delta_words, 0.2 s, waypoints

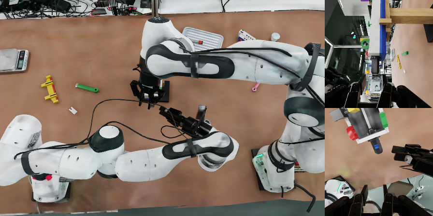R -67 895 442, -16 90 -39, 93 1 -37, 35. L 3 989 457, -85 1 53, 2 100 1, 37. Camera 1221, 0 90 43, 100 0 0

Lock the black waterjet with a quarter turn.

R right 0 open 1 L away 1 tipaway 0 open 1
